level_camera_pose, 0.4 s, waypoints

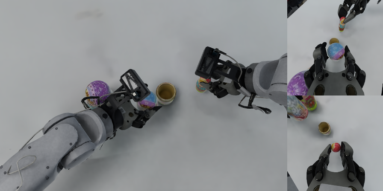R 163 895 307, -62 74 26, 38 -1 92, 30. L 15 871 245, 70 50 51, 59 0 -81, 52. Camera 1005, 0 96 28, 100 0 0
R541724327438574526538499592030 L504718311570550551559500419052

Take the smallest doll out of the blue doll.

R549734328438574526539500592000 L516724322570550551559500419012
